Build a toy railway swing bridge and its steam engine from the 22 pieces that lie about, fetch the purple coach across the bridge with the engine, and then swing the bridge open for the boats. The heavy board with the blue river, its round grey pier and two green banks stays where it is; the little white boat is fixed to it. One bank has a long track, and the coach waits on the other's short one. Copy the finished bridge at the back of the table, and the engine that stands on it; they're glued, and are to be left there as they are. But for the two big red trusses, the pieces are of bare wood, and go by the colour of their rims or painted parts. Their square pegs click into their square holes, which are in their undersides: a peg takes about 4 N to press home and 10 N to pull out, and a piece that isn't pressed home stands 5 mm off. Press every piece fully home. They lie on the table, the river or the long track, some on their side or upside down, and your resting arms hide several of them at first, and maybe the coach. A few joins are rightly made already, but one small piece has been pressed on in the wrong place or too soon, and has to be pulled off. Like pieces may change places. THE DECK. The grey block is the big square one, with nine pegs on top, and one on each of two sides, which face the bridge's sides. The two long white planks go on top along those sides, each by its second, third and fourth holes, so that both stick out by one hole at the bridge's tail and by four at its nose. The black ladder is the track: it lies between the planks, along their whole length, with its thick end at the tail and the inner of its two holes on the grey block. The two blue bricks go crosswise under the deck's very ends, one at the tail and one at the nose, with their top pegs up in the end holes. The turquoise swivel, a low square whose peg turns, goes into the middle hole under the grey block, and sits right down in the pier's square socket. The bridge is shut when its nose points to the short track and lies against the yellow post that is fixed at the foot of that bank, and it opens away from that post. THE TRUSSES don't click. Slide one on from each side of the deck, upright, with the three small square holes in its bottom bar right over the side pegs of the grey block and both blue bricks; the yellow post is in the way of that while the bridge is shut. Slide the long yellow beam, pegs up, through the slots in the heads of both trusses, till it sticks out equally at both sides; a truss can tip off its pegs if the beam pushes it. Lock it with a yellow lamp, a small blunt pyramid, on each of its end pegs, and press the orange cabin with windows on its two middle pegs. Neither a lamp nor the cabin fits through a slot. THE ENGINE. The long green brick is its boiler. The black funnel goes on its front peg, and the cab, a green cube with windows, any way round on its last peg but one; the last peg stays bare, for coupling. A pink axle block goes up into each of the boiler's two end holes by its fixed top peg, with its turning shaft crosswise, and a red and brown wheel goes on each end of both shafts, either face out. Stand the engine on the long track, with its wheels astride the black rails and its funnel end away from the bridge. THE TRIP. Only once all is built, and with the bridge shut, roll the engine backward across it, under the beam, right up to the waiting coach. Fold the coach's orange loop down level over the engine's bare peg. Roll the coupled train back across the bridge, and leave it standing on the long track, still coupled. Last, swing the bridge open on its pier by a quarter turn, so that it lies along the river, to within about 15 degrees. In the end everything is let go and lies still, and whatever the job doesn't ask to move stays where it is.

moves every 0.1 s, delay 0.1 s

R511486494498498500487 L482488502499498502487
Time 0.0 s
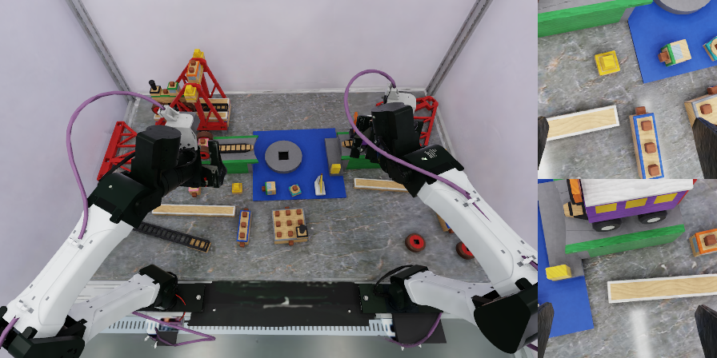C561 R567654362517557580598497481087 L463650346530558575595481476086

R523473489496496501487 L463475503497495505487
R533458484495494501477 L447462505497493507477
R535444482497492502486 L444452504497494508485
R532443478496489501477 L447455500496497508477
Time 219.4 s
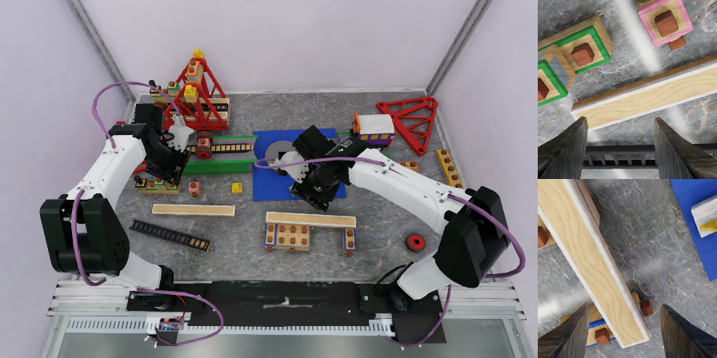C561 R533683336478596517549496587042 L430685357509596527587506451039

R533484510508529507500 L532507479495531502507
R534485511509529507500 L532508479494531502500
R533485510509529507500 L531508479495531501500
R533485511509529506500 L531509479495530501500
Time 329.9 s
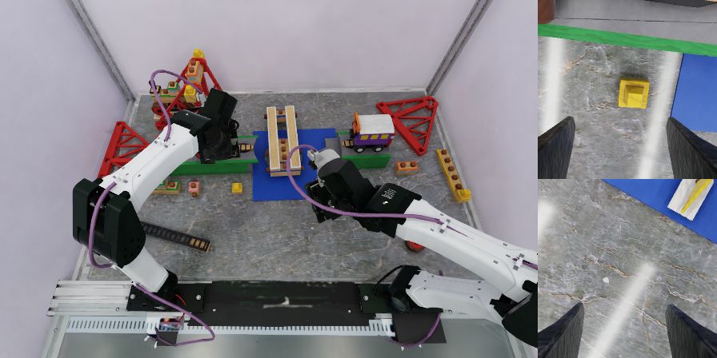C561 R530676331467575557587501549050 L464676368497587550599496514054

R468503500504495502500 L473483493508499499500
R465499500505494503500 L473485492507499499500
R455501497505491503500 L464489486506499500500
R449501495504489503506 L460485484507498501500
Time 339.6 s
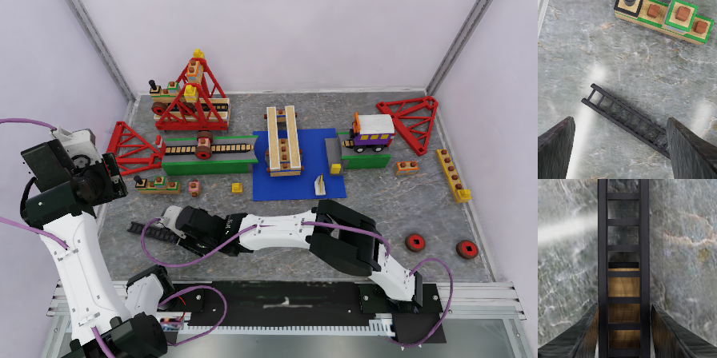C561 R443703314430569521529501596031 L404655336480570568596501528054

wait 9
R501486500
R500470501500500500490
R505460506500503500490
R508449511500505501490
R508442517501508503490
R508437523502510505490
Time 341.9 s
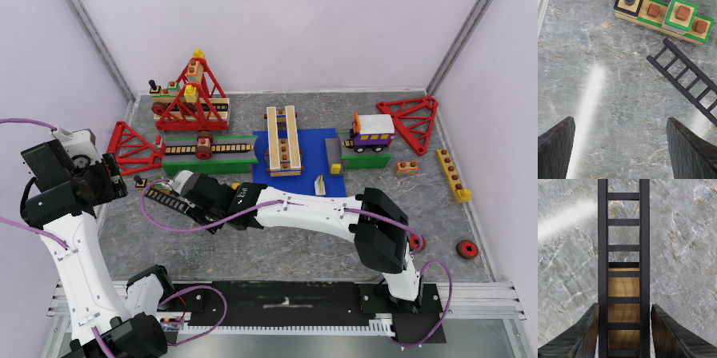C561 R457680326440573533549501587031 L404655336480570568596501528054

R521448531504517505490
R522449532504517505490
R523451532504518505490
R525452533505518505490
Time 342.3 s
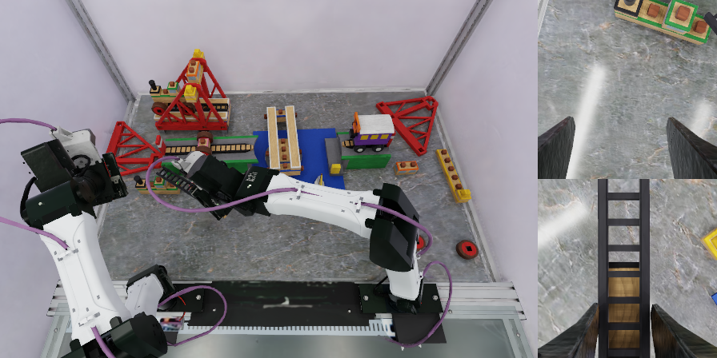C561 R464672333445573541560500580031 L404655336480570568596501528054

R527455534505519505490
R528457534505519505490
R528459535505519506490
R529462536506520506490
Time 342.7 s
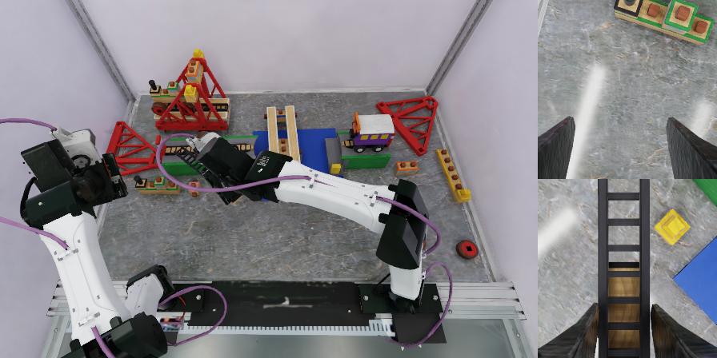C561 R472666341452573549571500570031 L404655336480570568596501528054

R530465536506520506490
R530468537506520505490
R531474536506520505490
R531478536506520504490
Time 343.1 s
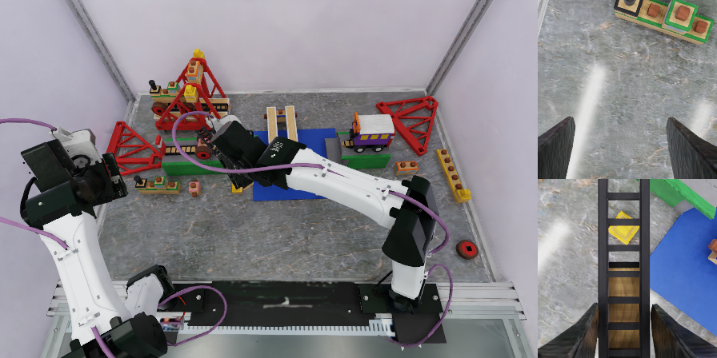C561 R480663350461572557582500557031 L404655336480570568596501528054

R531483535507520505490
R532488534507520504490
R532495534507520504490
R528495536508519505490
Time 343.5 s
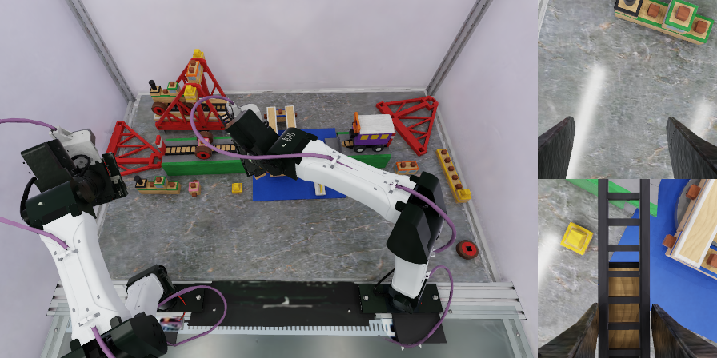C561 R490664358471572563590499543031 L404655336480570568596501528054

R526497536508519505490
R525496536509518506490
R523497535510518506490
R523500535510518505490
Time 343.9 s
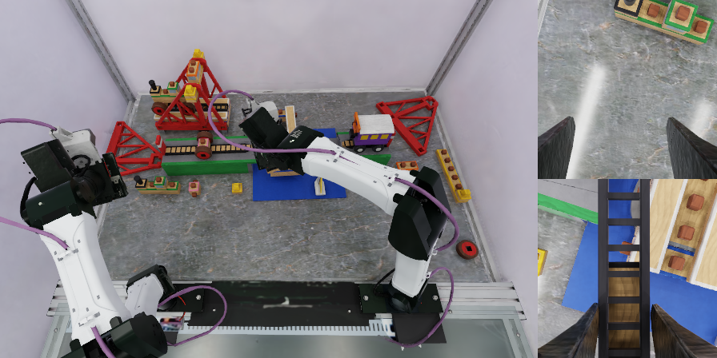C561 R499670366481572567596498529031 L404655336480571568596501528054

R521502534510517505490
R519502534510516505490
R513500527509513505490
R511502525509511504490
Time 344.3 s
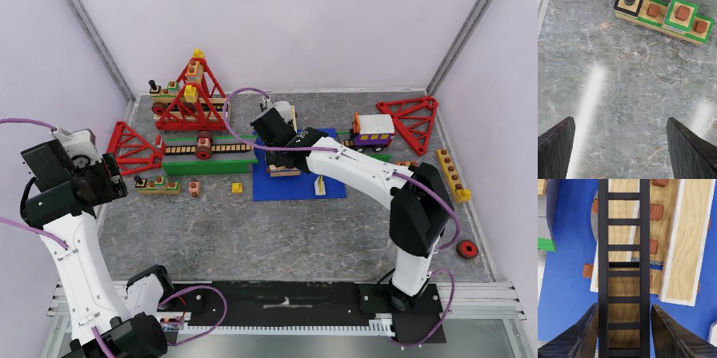C561 R506675372489569571599498516031 L404655336480571568596501528054

R508503522508510503490
R508506522507509502490
R507504521507509502490
R505506519506508501490
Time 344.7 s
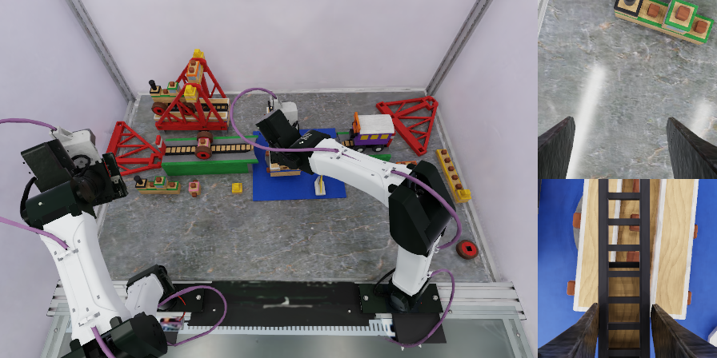C561 R508678375492567574599500511031 L404655336480571568596501528054

R503509515505506501490
R502510513505505500490
R502510513504505500490
R502508513505505500490
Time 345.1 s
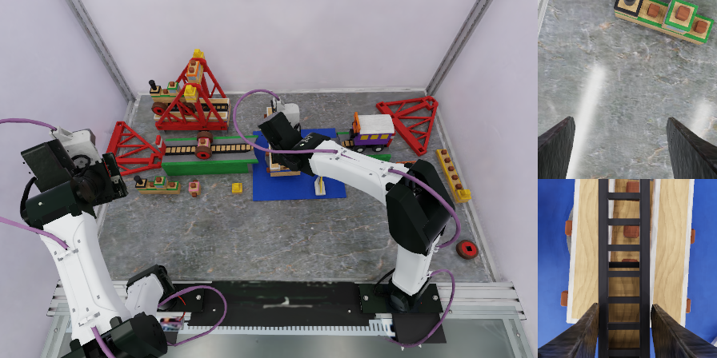C561 R509681377493566574600501509031 L404655336480571568596501528054

R502508514505505500490
R503507513504505500490
R502503513504505500490
R502501513504505500490
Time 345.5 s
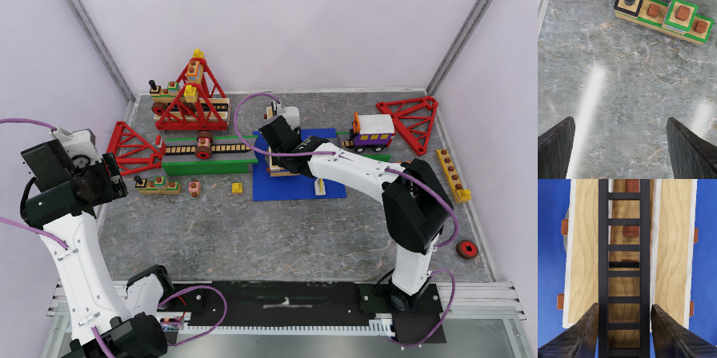C561 R509683377493566575600501508031 L404655336480571568596501528054

R502499512504505500490
R502499512504504500490
R502500511504504500490
R502499510504504500490
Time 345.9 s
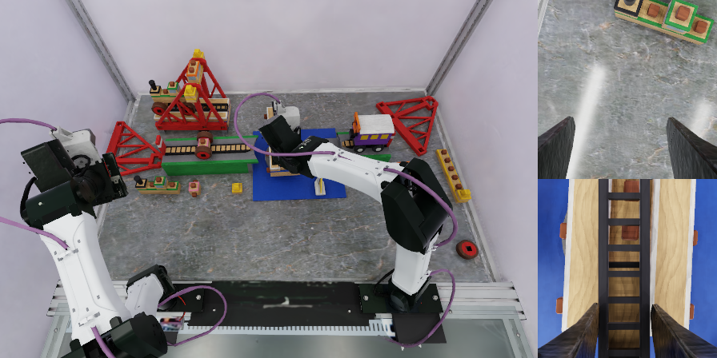C561 R510684378494566575600501507031 L404655336480571568596501528054

R501498507503503500490
R499496505
R499496503
R498496502
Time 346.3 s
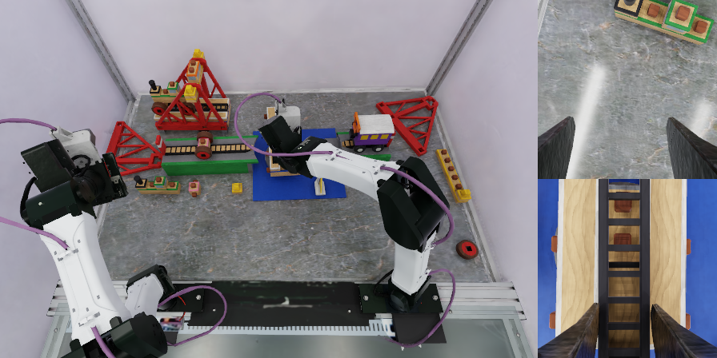C561 R510684380497564577600500504031 L404655336480571568596501528054

R498496501
R497496501
R498496501
R498497501
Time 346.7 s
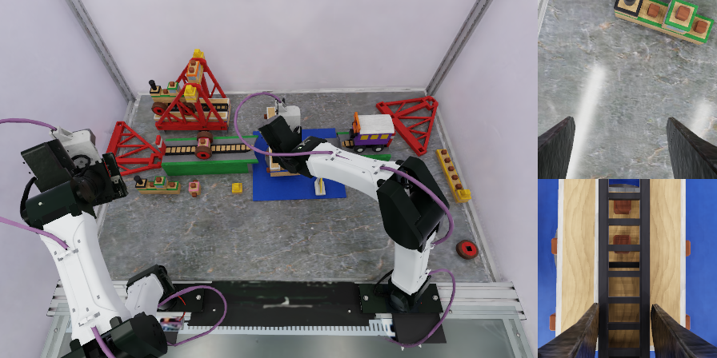C561 R510684380497563577600500504031 L404655336480571568596501528054

hold
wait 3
R500504498498500499490
R500507497496500498490
R500507497496500498490
